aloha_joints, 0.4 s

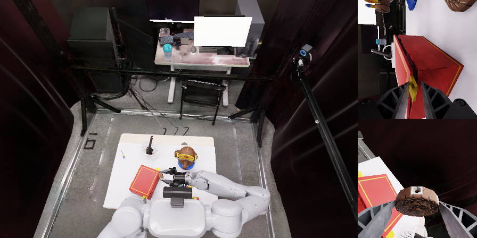R joints -58 -41 10 -114 -19 -13 5, 256 108 298, 13 96 -23, 57 11 82, 58. L joints -34 52 118 -99 50 26 46, 153 233 120, 93 0 -36, -36 -3 -93, 16. Camera -105 -16 1518, 54 3 -84, 4 -100 -1
[-0.599, 0.904, 2.061, -1.728, 0.879, 0.459, 0.802, 0.21, -1.015, -0.710, 0.180, -1.994, -0.324, -0.223, 0.087, 0.73]

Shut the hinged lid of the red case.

[-0.639, 0.946, 2.082, -1.664, 0.919, 0.493, 0.828, 0.21, -1.015, -0.710, 0.180, -1.994, -0.324, -0.223, 0.087, 0.21]
